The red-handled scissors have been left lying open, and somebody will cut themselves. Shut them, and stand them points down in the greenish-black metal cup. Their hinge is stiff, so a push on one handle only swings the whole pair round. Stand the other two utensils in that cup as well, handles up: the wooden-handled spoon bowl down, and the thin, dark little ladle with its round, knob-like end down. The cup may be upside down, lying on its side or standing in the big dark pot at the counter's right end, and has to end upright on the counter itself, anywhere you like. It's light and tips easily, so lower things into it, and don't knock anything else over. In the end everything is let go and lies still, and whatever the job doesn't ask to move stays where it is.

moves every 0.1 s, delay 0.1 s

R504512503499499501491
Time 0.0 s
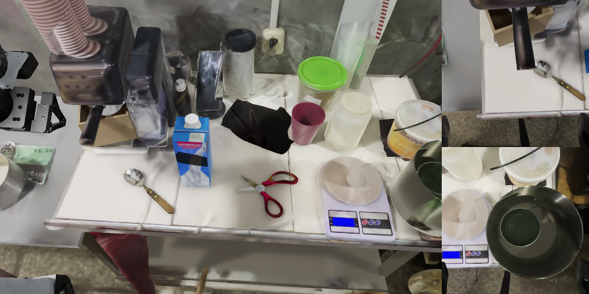C553 R611602336503587550600500495098 L410602348504587549600501490098

R509524505497497502491
R512533508496495502480
R513535509496493502483
R512538510496492503492
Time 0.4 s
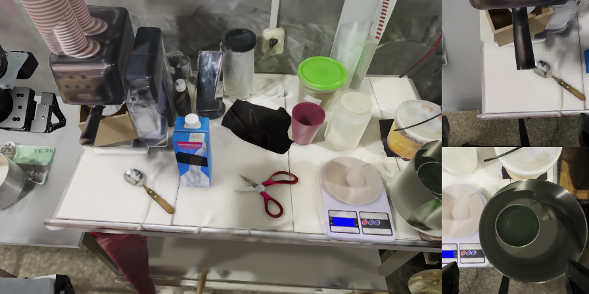C553 R614610337501589546600501495077 L410602348504587549600501490098

R508526507498493503500
R507526508498493503484
R509528510499493502484
R512536511497492503492
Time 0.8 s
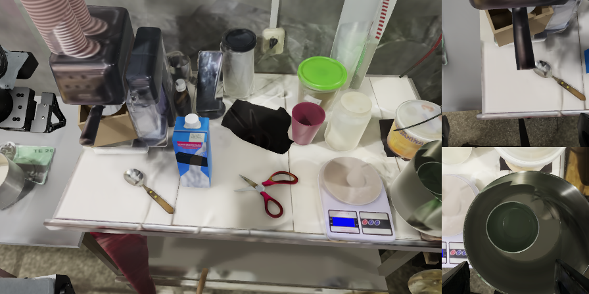C553 R617620339497591542600504500061 L410602348504587549600501490098

R509528507497493503500
R509527507497493503483
R509525509499493502484
R509528509499494502493
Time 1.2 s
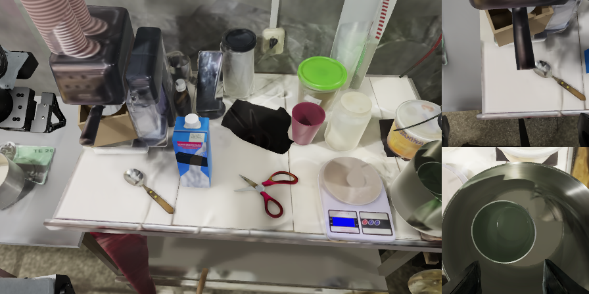C553 R621631342492593537600507504045 L410602348504587549600501490098

R508526506498494503500
R506518505499495502500
R505514506500495502490
R504512505500496502490
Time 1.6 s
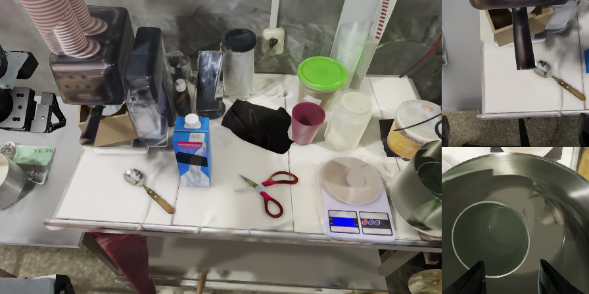C553 R623639343489594533599509507039 L410602348504587549600501490098

R504511504500496502500
R504510504501497502500
R504509504501497501500
R503509504501497501500
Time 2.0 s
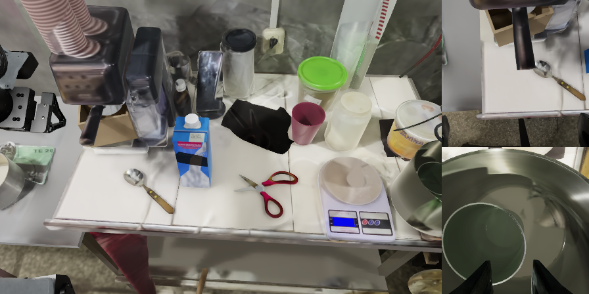C553 R624642344488594532599510509032 L410602348504587549600501490098

R503510504500497502500
R503508503
R502505503
R502502503
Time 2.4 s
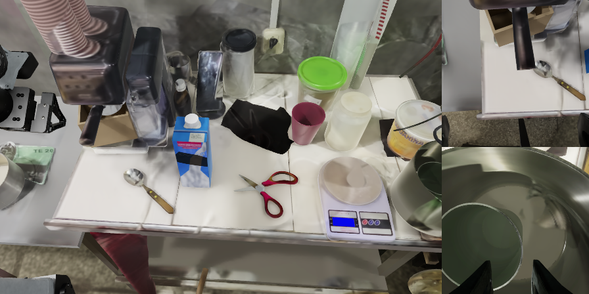C553 R625645344487594530599511510032 L410602348504587549600501490098

R501501503
R501501503
R501501503
R501501502
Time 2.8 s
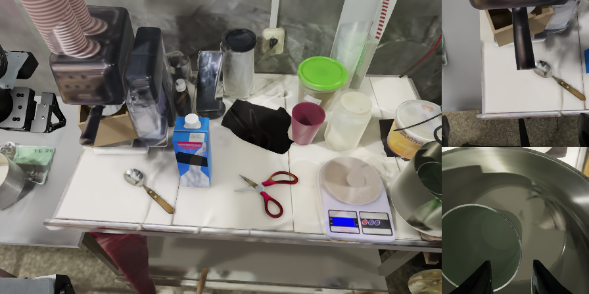C553 R625645345486594531599511511032 L410602348504587549600501490098

hold
hold
hold
hold
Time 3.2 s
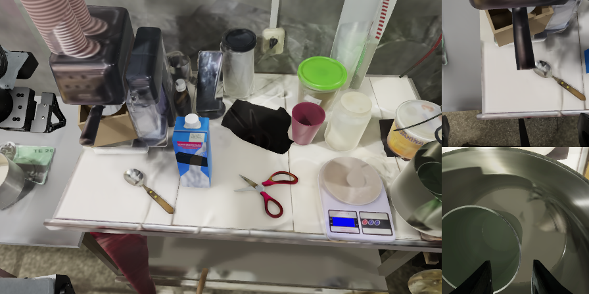C553 R625645345485594531599512512032 L410602348504587549600501490098

hold
R500509502
R500517503
R499518500
R498517498
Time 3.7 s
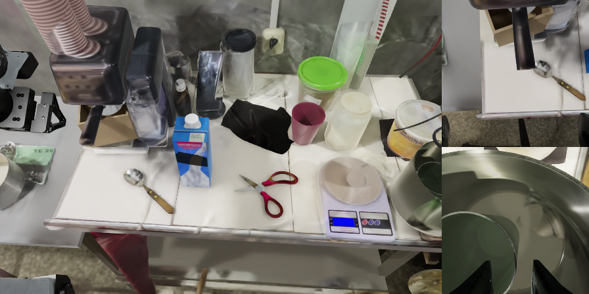C553 R626647346486593533599510512032 L410602348504587549600501490098

R498514500
R498513500
R498512499
R498508499
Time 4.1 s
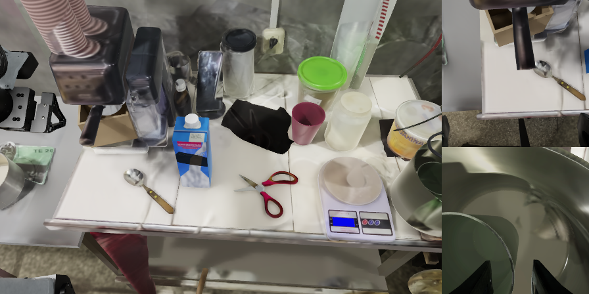C553 R626653346486594532599511512032 L410602348504587549600501490098

R498507499
R498508499
R498510499
R497510499
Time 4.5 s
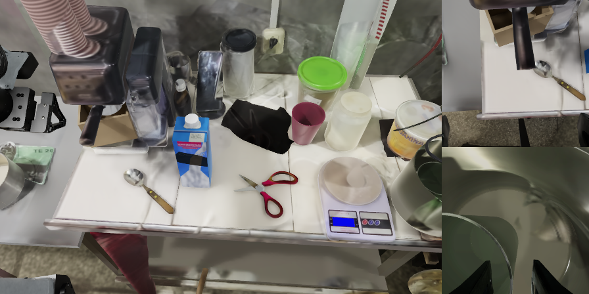C553 R626654346486594532599511512032 L410602348504587549600501490098

R497507499
R497504499
R498502499
R498501499
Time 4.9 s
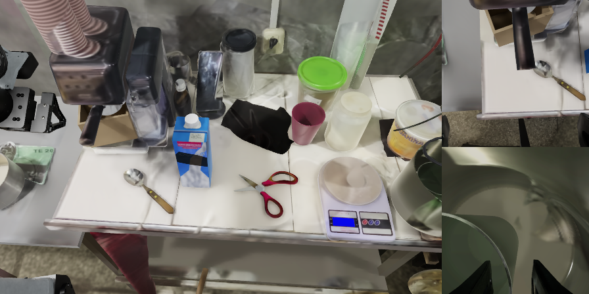C553 R626657346485594532599511512032 L410602348504587549600501490098

R498501500
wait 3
R500501499500501500468
R500501499500501500468
R500500500500501500491
hold
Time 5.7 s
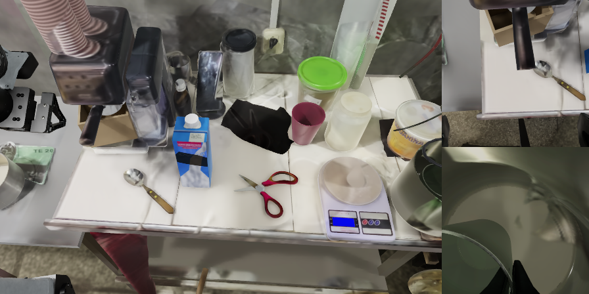C553 R626657346485594531599511512004 L410602348504587549600501490098

hold
hold
hold
hold
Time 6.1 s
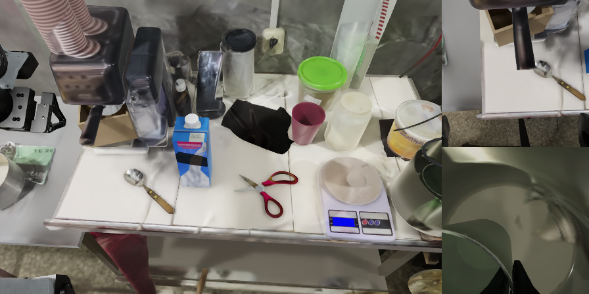C553 R626657346485594532599512511005 L410602348504587549600501490098

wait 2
R501487499
R502474498
R506458500
R509445505505499497496
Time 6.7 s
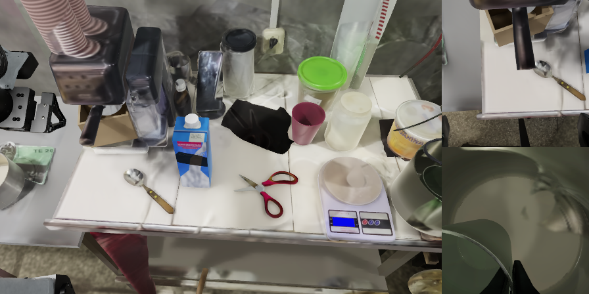C553 R624655343483595527598515510005 L410602348504587549600501490098

R510435506507499496496
R509431504509499495496
R507425505511499495496
R504421504513498496496
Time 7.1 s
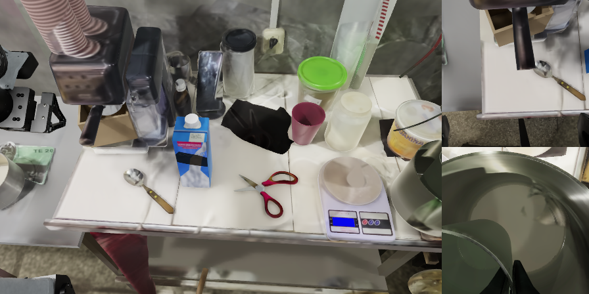C553 R626638344484595528599514510005 L410602348504587549600501490098

R496420506514498496496
R487424507513498496496
R473447508510498497496
R462469511508499499496
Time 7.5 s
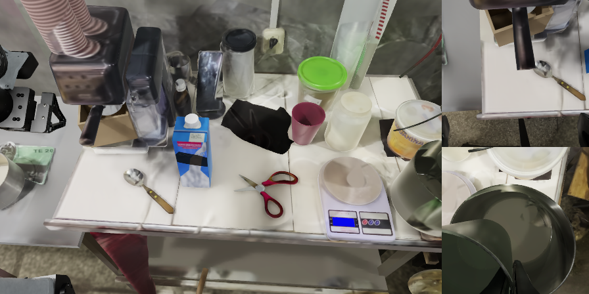C553 R625616345487592537599510511005 L410602348504587549600501490098

R456484509504500500496
R472488504503502500496
R473491502503504499496
R470494504502504498496
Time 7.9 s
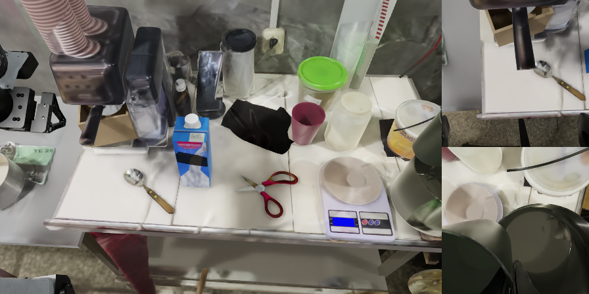C553 R612611349484591539598511515005 L410602348504587549600501490098

R461495505502503498496
R474494502502504499496
R476496501502505499496
R472497504502505498496
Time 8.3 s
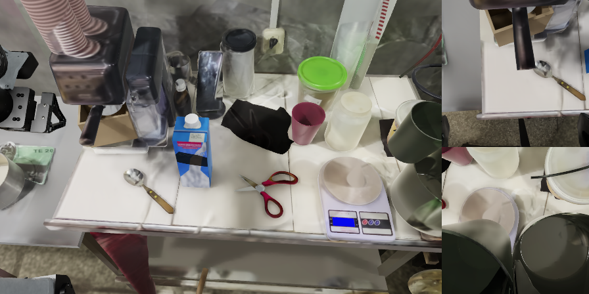C553 R600612351484591538598511515005 L410602348504587549600501490098

R463499506502503498496
R475497503502504499496
R478500505502505499496
R475503508502505498496
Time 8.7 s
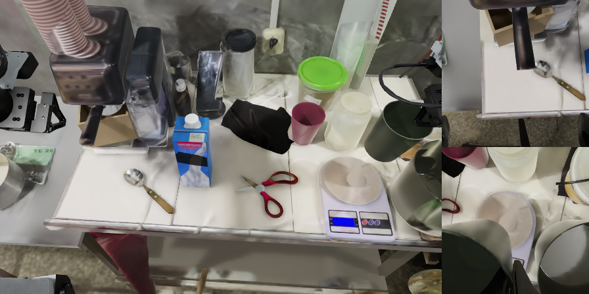C553 R589613353484591538598511516005 L410602348504587549600501490098

R467506510501504498496
R478506507500504499496
R480511511499505499496
R477514514499505498496
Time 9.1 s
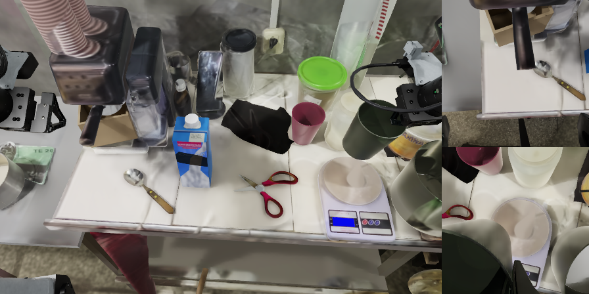C553 R578614355484591539598511515005 L410602348504587549600501490098

R468517516499504498496
R479513512499504499496
R481513513500505499496
R478513515501505498496
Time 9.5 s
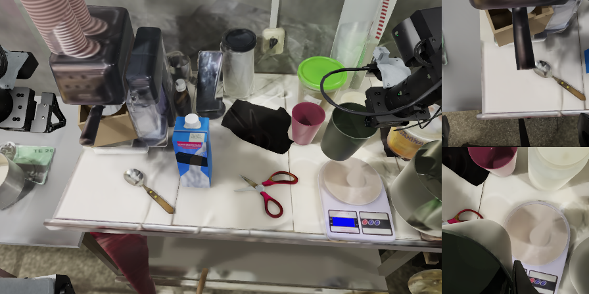C553 R568619358485592537598511514005 L410602348504587549600501490098

R470517518500504498496
R479514513499503498496
R481511516501504499496
R478506521504504500496
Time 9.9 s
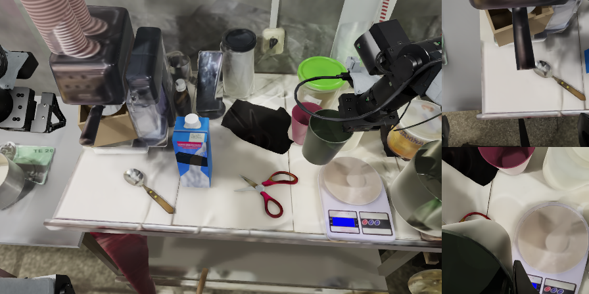C553 R559627361486593533599510512005 L410602348504587549600501490098

R470509523504503500496
R478507517502503499496
R479508517502503499496
R476507521503504499496
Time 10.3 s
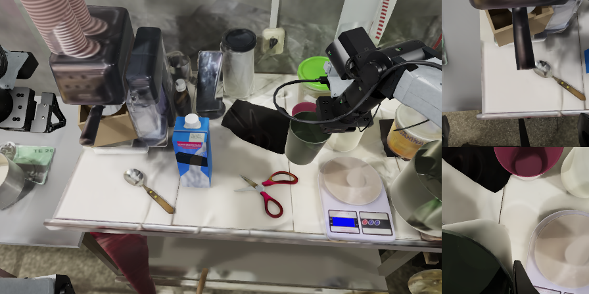C553 R551632365486594532599511511005 L410602348504587549600501490098

R470510524504503500496
R478508518503503500496
R479509518502503499496
R476507521503503499496
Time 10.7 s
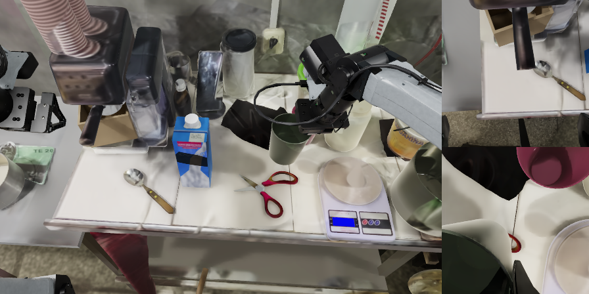C553 R542638370486594531599511509005 L410602348504587549600501490098

R470511523503503499496
R469517521502502499496
R472518521502503499496
R480512518502503499496
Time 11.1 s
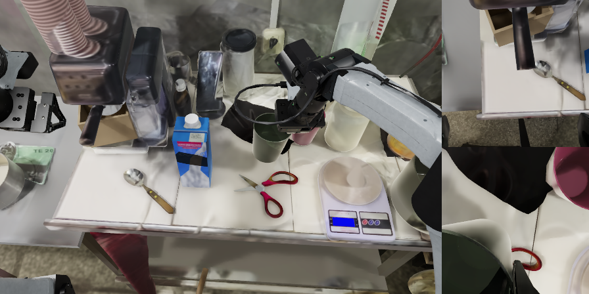C553 R533643374486594531599512509005 L410602348504587549600501490098

R484508517503503499496
R487505515504502499496
R488505514504501499496
R491504512503501499496
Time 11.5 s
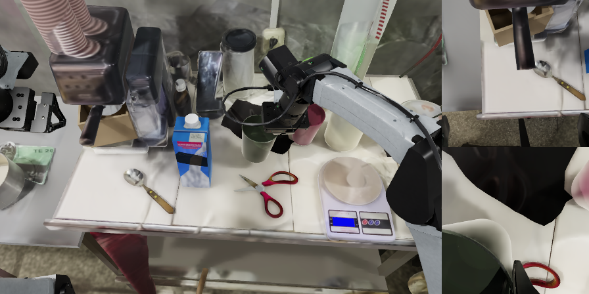C553 R526649379487594531599512507005 L410602348504587549600501490098

R492503512503501499496
R493501511503501499496
R494501509503501498496
R494502508503501498496
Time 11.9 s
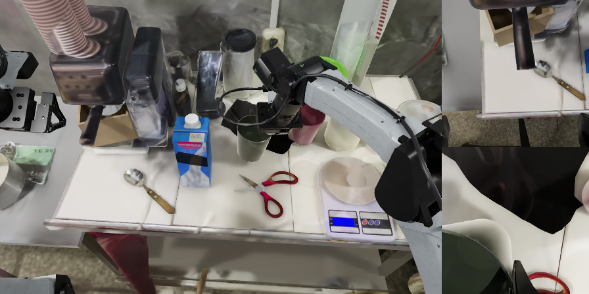C553 R523652381486594531599512507005 L410602348504587549600501490098

R494502508503501498496
R495503508503501498496
R497501507503501498496
R498499506503500498496
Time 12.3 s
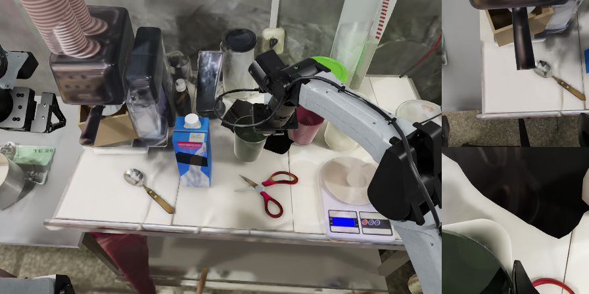C553 R521654382487594531599512506005 L410602348504587549600501490098

R499496506503500499496
R499495505503500499496
R499496505503500499496
R499496505503500499496
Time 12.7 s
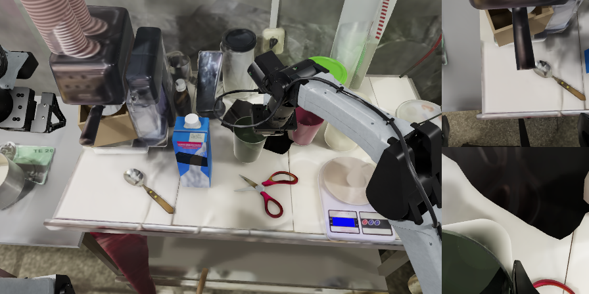C553 R521654382487594531599512506005 L410602348504587549600501490098

R500497504503500498496
R500498503
hold
hold
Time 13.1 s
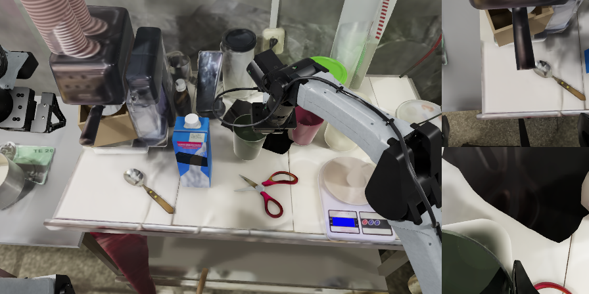C553 R521653383488594533599511506005 L410602348504587549600501490098

hold
hold
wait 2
R499504500499500500496
R499507499498500499496
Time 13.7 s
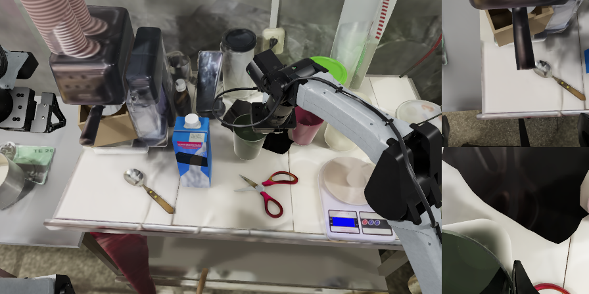C553 R521653384488593534599510506005 L410602348504587549600501490098

R499510499497500499496
R499511498497500498496
R499508498
R499506498498500499496
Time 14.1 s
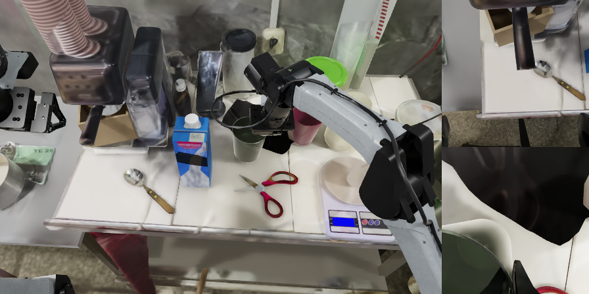C553 R521656384489594532599509506005 L410602348504587549600501490098

R499506498498500499496
R499506498
R500505498
R500503498
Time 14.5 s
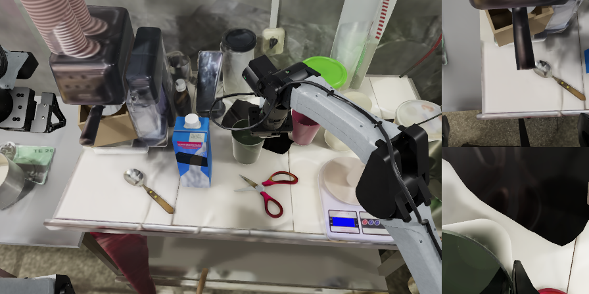C553 R520658384490595531599508506005 L410602348504587549600501490098

R501501498
R501501498
R501501498
R501501498
R501501498
R501502498
R501501499
R501501498
R500501499
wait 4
R500501500499500500530
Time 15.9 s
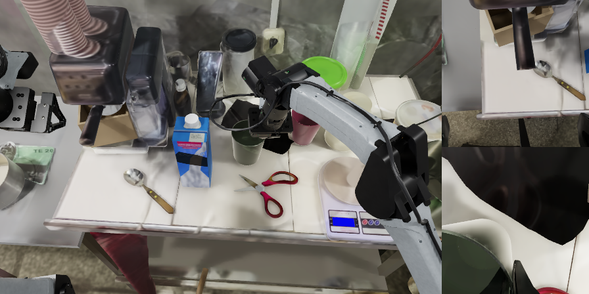C553 R520658383491595530599508506005 L410602348504587549600501490098

R500501500499500500530
R499500501500500500518
R499500502
hold
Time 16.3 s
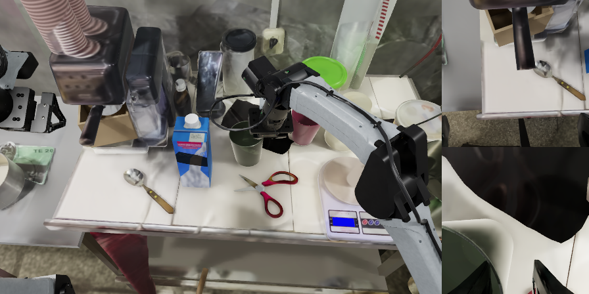C553 R521659383491595529600507506033 L410602348504587549600501490098

hold
hold
hold
hold
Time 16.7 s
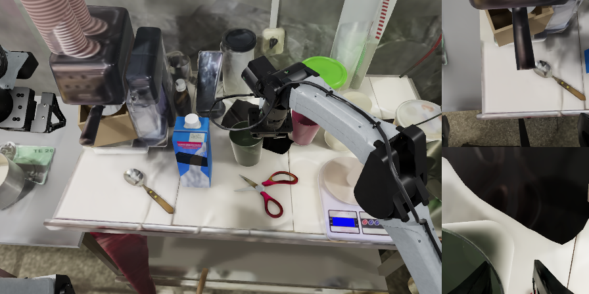C553 R520659383491595530600507506033 L410602348504587549600501490098

hold
R500489498503500501500
R499478497505500503500
R501465494508499504500
R503445493511499506500
R516440492510492503500
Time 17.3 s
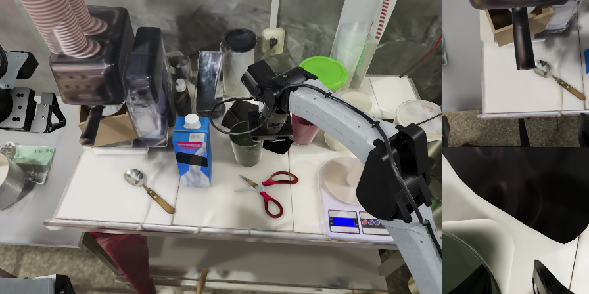C553 R520661383491595529600507506033 L410602348504587549600501490098

R528447492507485499500
R536463492503479494500
R543476493499476491500
R545481492498475490500
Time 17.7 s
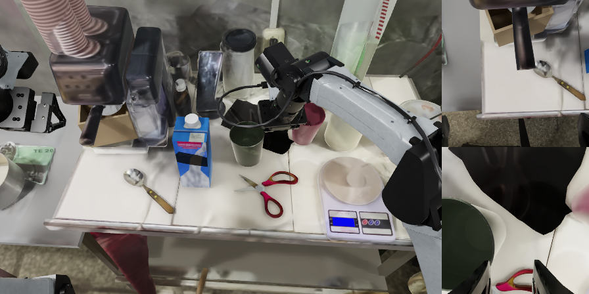C553 R527647380488594533598505519033 L410602348504587549600501490098

R542479491498473491500
R540474489499472492500
R539471490500471493500
R539471490500471493500
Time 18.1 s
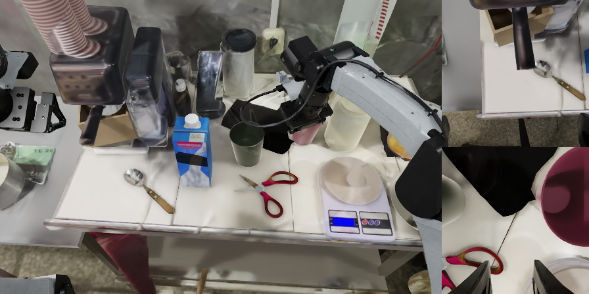C553 R541646378493597524591496541033 L410602348504587549600501490098

R540473490500471493500
R539474492500471493500
R540474493500471493500
R540473495501471493500
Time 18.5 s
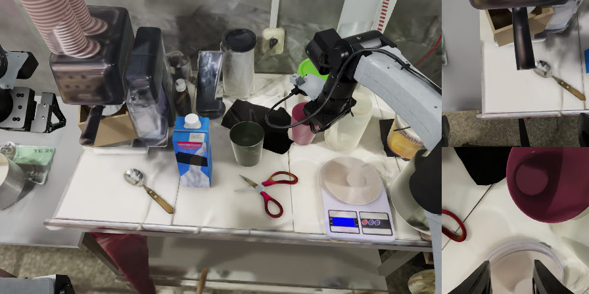C553 R555644376498599517577491563033 L410602348504587549600501490098

R539471497502471493500
R540471498502471493500
R541472498503471492500
R543475500503472491500
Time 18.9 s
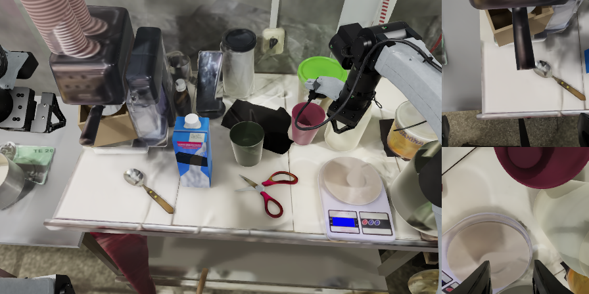C553 R567641375501599511558490581033 L410602348504587549600501490098

R545476498502472490500
R546476499501472490500
R546477501501472490500
R545480502501471490500
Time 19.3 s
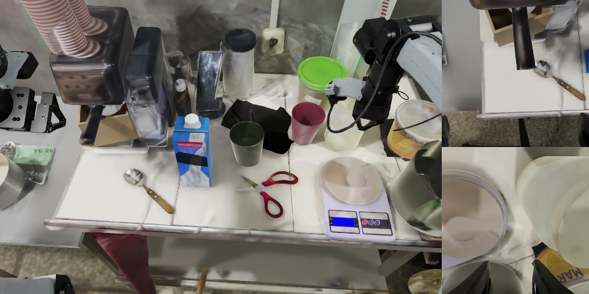C553 R580639376507599510536488593033 L410602348504587549600501490098

R545485502500471489500
R544488501498471488495
R542488501498473489495
R532489501499479491500
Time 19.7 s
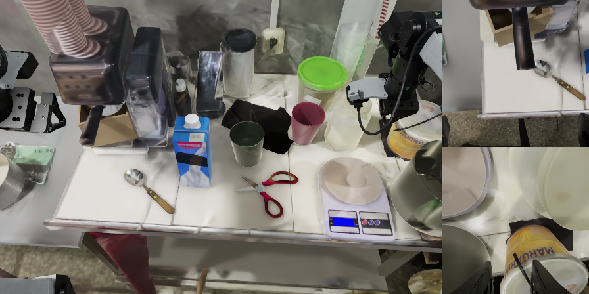C553 R594637378514598511510487599030 L410602348504587549600501490098

R528492500499482492500
R525493501499484493500
R524494500499485494500
R523494500499487495500
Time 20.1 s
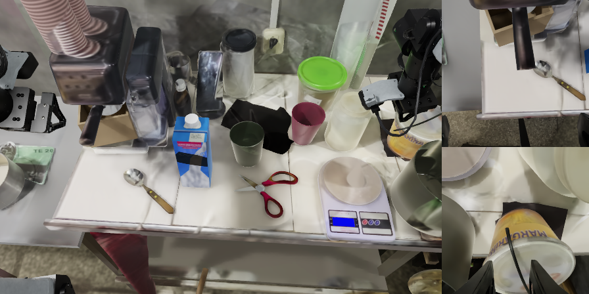C553 R600636378518598511494490599029 L410602348504587549600501490098

R519495500499490496500
R516495499500491496500
R515495500500492496500
R515496499500493497500
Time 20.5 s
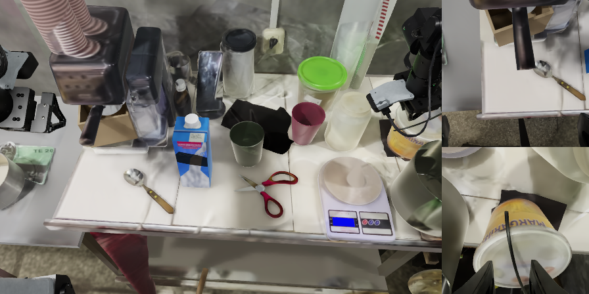C553 R606636379521597513482491598029 L410602348504587549600501490098

R516496498499494497500
R516496498500494497500
R513496499500495497500
R509496498500496498500
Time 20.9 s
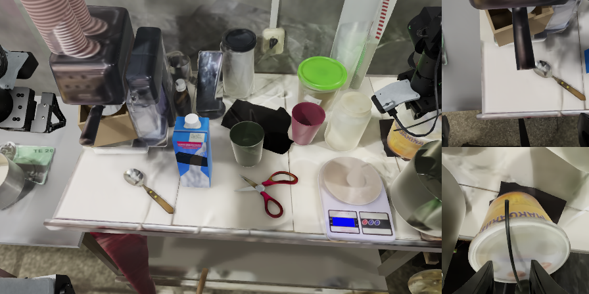C553 R609635380522597513477492597029 L410602348504587549600501490098

R507497497
R506497497
R506497497
R507497497
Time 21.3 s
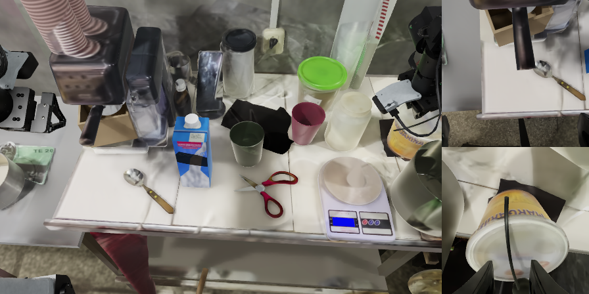C553 R609635380523596514475492596029 L410602348504587549600501490098

R506497497
R504496497
R501495498
R500494499
